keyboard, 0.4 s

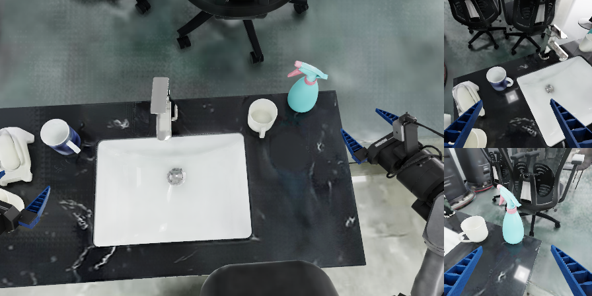R 338 836 341, -46 39 80, 86 0 50, 101. L -412 757 173, 26 58 77, 95 0 -31, 101. Camera 1015, 0 95 32, 100 0 0

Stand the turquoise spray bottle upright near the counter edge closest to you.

R> a44 f37 w60 k1 q2 l1
